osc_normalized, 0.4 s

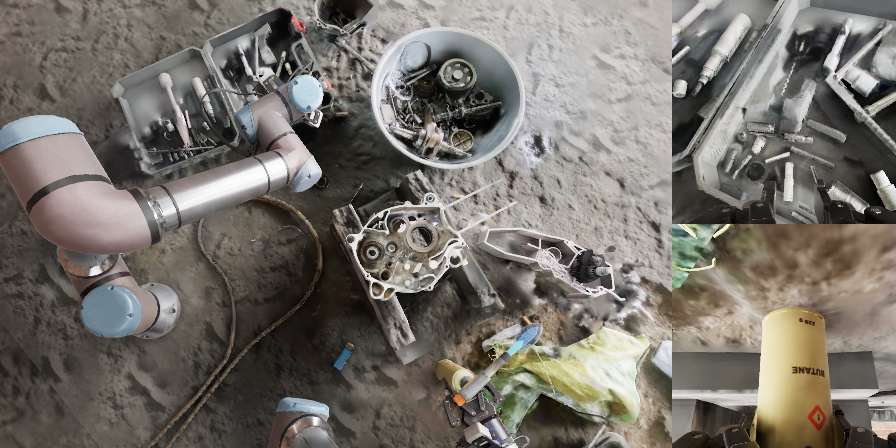R 461 -403 87, 31 85 -42, -94 34 0, 58. L 628 436 88, -4 48 -88, 100 1 -4, 32. Camera 374 -68 1097, 14 15 -98, 71 -71 0

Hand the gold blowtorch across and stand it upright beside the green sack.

[0.000, 0.001, -0.003, 0.000, 0.000, 0.000, 0.43, -0.001, 0.004, -0.011, 0.000, 0.000, 0.000, 0.29]
